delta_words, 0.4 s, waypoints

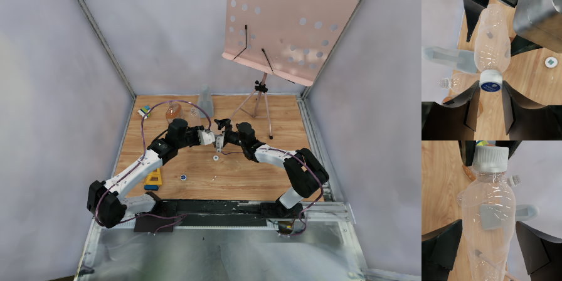R -4 777 504, -88 18 43, 10 -83 55, 78. L -63 735 455, 68 48 56, 22 59 -77, 29. Camera 964, -3 87 49, 100 3 0

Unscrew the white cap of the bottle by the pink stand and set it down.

R right 3 down 8 away 11 tipnear 1 cw 6 tipright 4 close 1 L left 1 tipaway 0 close 29
